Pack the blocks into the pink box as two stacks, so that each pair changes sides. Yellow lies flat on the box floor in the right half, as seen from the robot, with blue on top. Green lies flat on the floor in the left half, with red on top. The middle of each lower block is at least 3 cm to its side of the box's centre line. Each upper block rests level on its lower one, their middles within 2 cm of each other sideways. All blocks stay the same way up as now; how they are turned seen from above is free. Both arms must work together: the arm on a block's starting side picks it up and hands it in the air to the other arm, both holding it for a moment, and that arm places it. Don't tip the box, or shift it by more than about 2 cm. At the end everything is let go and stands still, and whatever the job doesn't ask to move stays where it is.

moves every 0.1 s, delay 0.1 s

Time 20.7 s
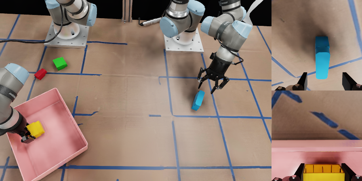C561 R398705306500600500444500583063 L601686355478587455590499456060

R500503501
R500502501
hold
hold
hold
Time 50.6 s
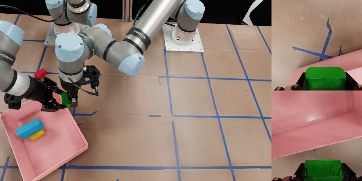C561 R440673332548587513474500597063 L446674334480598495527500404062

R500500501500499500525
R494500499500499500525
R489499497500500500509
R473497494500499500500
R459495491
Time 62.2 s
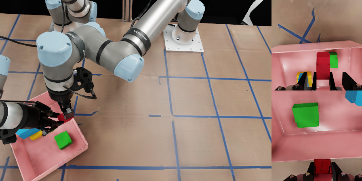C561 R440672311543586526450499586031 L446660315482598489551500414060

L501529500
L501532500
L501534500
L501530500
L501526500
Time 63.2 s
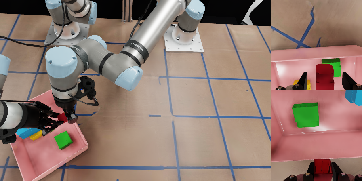C561 R440672311543586526450499586031 L446672315482598489551500414060

L500503501500500500460
L500502501500500500460
hold
L500500500500500500460
L500500500500500500468
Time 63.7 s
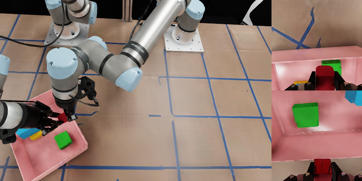C561 R439672311543586526450499586031 L446673315482598489551500414030

L501500500500500500470
L501500500500500500470
L501500500500500500470
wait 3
R500500499499500500529
R500500499499500500529
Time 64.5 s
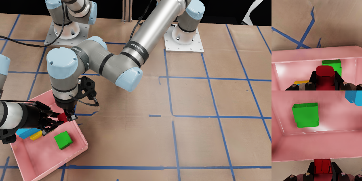C561 R439672311543586526450499586031 L446673315482598489551500414030

R500500499499500500529
R500500499499500500529
R494499496499500500528
R489497493500500500512
R472493483
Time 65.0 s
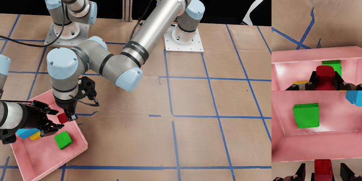C561 R439672311543587525450500586060 L446673315482598489551500414030

R457490473
R441482464 L497499495
R429474457 L494499490
R430470458 L486505476500499500490
R434468460 L480512465501498500490
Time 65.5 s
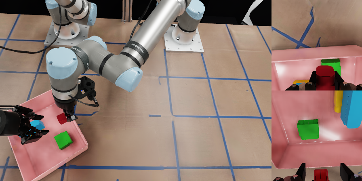C561 R424667301543587525450500586060 L445673314482598489551500414030

R448474469 L476528459501496500490
R461479477 L475543457500495500490
R475487486 L480551466500495500490
R485492492 L486556475500495499490
R492496496 L491551485500497499490
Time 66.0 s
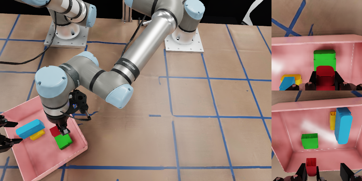C561 R410660294543587525450500586060 L438683302482598489554500416030

R496498498 L494545491
R498500499 L496536496
L498529498
L499522500
L499518501
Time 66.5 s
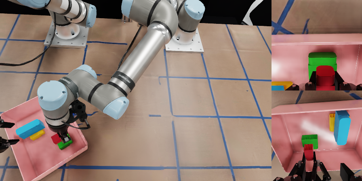C561 R409659293543587525450500586060 L437693300483598488556500417030

L499513501
L499509501
L499507501
L499505501
L499504501
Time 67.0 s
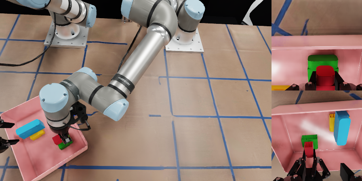C561 R409659293543586526450500586060 L437696300483598488556500417030

L500503501
hold
hold
hold
hold
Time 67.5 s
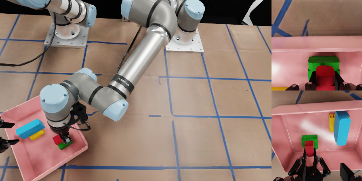C561 R409659293543587526450500586060 L437697300483598489556500417030

hold
L500498499
L500498499
L500498499
L500498499
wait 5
L500502500
L500503500
L500504500
L500504500
L500505501
L500506501
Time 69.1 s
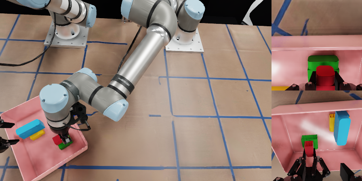C561 R409659293543587526450500586060 L437696300483598488556500417030

L500507501
L500507501
L500506501
L500506501
L500506501
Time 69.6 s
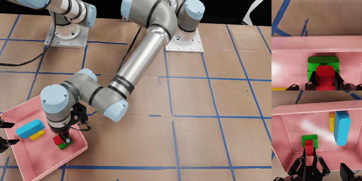C561 R409659293543586526450500586060 L437697300483598488556500417030

L500506501
L500507501
L500507501
L500507501
L500507501
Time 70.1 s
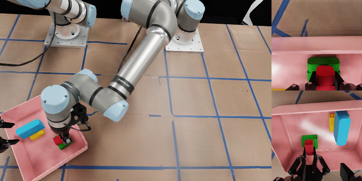C561 R409659293543586526450500586060 L437698300483598488556500417030

L500508501
L500500500
hold
L500499500
hold
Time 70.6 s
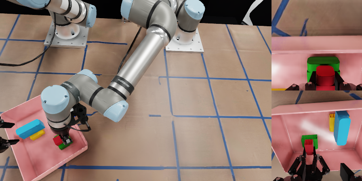C561 R409659293543586526450500586060 L437698300483598488556500417030

hold
L500501500500500500522
L500503501500500500522
L500504501500500500522
L500504501500500500522
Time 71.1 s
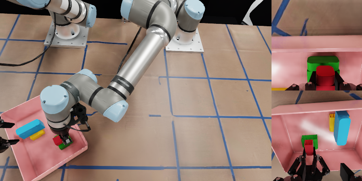C561 R409659293543586526450500586060 L437698300483598488556500417035

L501498501500500500517
L501492501
L503476502
L505461503
L507440505
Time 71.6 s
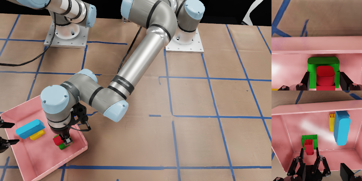C561 R409659293543586526450500586060 L437696300483598489556500417052

L509423506
L510415507
L510412507
L509420507
L508428506
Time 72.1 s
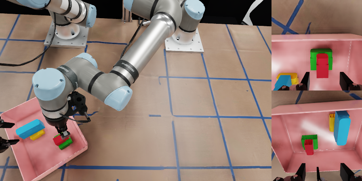C561 R409659293543586526450500586060 L440674302483598489556500417052

L506444505
L505457504
L503471502
L502482501
L501489501
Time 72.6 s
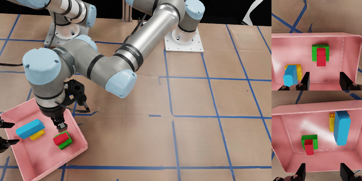C561 R409659293543586526450500586060 L442661303483598489556500417052

L501493500
L500494500
L500495500
L500496500
L500497500
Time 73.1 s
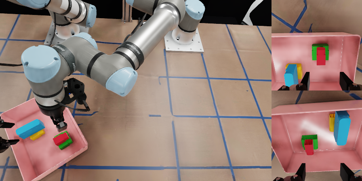C561 R409659293543586526450500586060 L442660303483598488556500417052

hold
hold
hold
hold
hold
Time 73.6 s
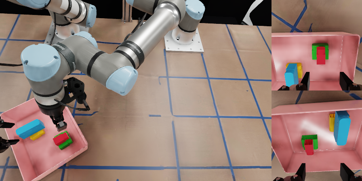C561 R409659293543586526450500586060 L442659303483598488556500417052

hold
hold
hold
hold
hold
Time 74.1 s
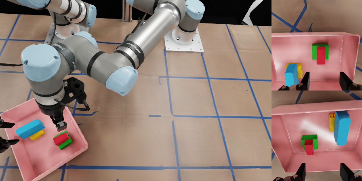C561 R409659293543586526450500586060 L442659303483598488556500417052

hold
hold
hold
hold
hold
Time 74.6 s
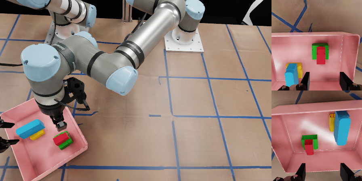C561 R409659293543586526450500586060 L442659303483598488556500417052

done
